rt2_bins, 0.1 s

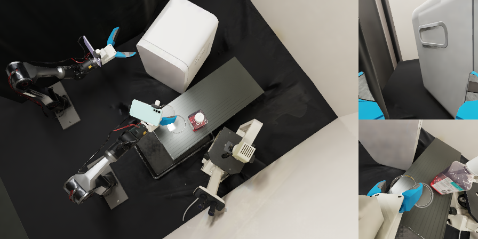R 466 -150 189, 70 17 -70, 44 -87 23, 117. L 516 264 240, 100 0 2, 0 -98 -17, 141. Camera 399 -381 1291, 9 14 -99, 83 -56 0

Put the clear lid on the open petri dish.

0 128 129 128 128 128 129 53 128 128 128 128 128 128 0
